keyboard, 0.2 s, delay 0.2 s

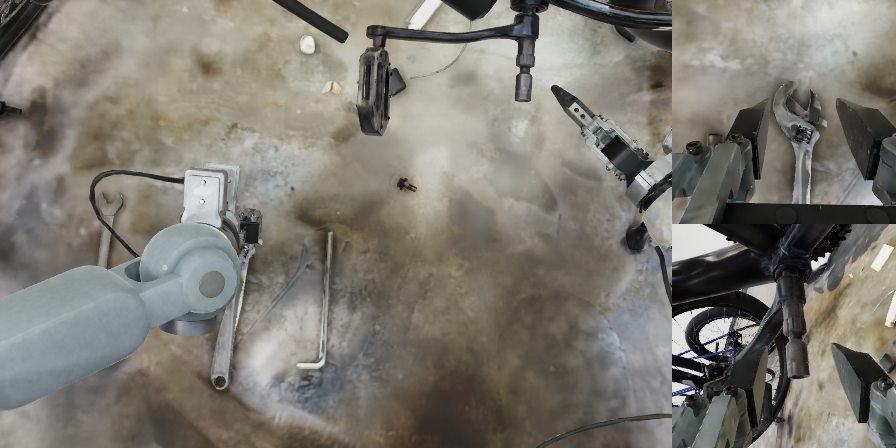R 256 1050 376, -59 20 78, 43 90 9, 44. L -133 1215 284, 3 91 42, 100 1 -8, 43. Camera 1332, 0 98 21, 100 0 0

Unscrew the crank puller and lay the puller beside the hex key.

R> a12 f3 w15 q1 x1
